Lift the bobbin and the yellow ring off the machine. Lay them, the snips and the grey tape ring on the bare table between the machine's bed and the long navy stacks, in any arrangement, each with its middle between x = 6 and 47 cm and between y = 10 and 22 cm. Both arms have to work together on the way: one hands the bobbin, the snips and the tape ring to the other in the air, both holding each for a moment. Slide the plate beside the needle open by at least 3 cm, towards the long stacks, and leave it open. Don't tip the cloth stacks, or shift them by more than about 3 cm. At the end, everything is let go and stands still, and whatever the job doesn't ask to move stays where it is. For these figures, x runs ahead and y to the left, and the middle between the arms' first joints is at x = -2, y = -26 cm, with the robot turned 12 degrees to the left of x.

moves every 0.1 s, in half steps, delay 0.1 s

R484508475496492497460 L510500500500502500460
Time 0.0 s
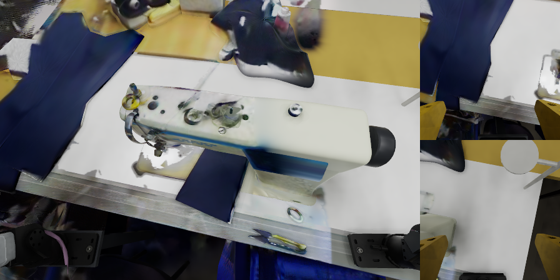C567 R612570308497590544600501505095 L387568301499588548600499502094

R467514450492484497460 L520502499498504500460
R437522411489474494472 L542500500498510502475
R417520384489468492493 L559500501498514502494
R408522373489466492500 L577500500498518502500
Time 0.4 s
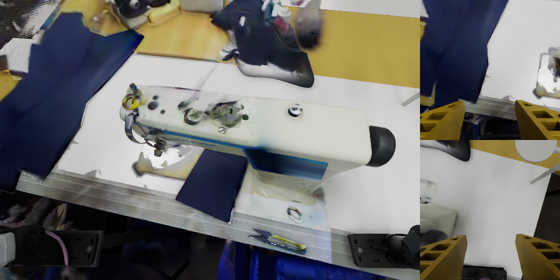C567 R606573301495591540599500514051 L392568302501588547600500497051

R412524373489472492500 L583498499496520501500
R418526386489478494500 L589498500496522501500
R421528397490480497500 L589496502498524502500
R421528409494480499500 L590494506498524502500
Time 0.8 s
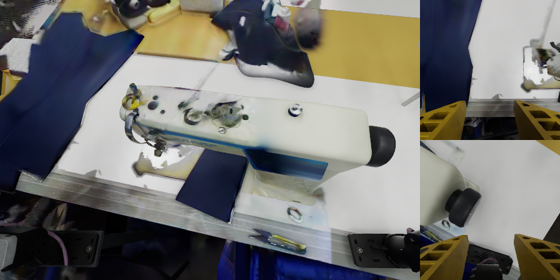C567 R587576281487593535592498539049 L407569302509589545598500480050

R417530419496480501500 L590490508500524502500
R405540419497470504500 L592490508500526502500
R393550417497462508500 L590490506500526502500
R385568416497452510500 L590492504498526502500
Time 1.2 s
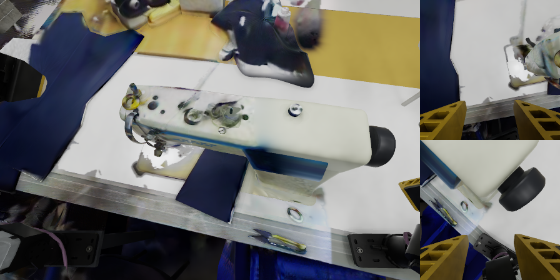C567 R571582264480594527578499562049 L424569303516590541593501462050

R381580419498446514500 L590492504498528502500
R386598428498444514500 L590492504498528502500
R387608432496442516500 L591494502498528502500
R396616438494444515500 L585494501498526502500
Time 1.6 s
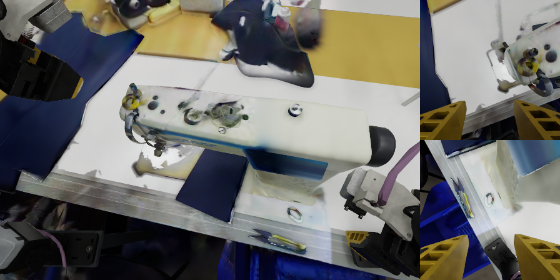C567 R557599250475596516554500584049 L440568303522590537584501446050

R402618438494442513500 L581494502498526502500
R420616443495448509500 L566494502498522502500
R435610448493452505500 L556494503498518502500
R467588463494466497500 L540496500500514502500
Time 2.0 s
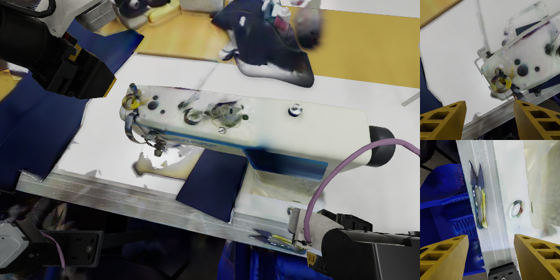C567 R548622241476597506530502595049 L453568304526591533576502436050

R492568474496478489500 L532494501500510500500
R496534483497488493500 L516496498
R498514488496492499500 L508494499
R498502490498494502500 L504496499
